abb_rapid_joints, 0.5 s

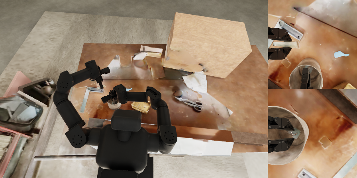R joints -78 -2 99 -85 -7 46 61, 418 163 64, 7 15 -99, 78 60 15, 26. L joints -120 40 -128 -88 62 61 -46, 509 282 169, 0 0 -100, -87 -50 0, 20. Camera -150 -45 1297, 51 2 -86, 8 -100 2
T_ROB_R: MoveAbsJ [-78.3,-1.8,98.6,-84.9,-6.6,46.3,61.5], vmax, fine, tool0;
T_ROB_R: g_MoveTo 25.6;
T_ROB_L: MoveAbsJ [-119.5,40.1,-128.4,-87.6,61.6,61.3,-46.1], vmax, fine, tool0;
T_ROB_L: g_MoveTo 19.5;

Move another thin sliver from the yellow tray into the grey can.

T_ROB_R: MoveAbsJ [-86.0,-8.8,91.4,-99.3,-6.6,57.0,71.0], vmax, fine, tool0;
T_ROB_R: g_MoveTo 27.0;
T_ROB_L: g_MoveTo 0.0;
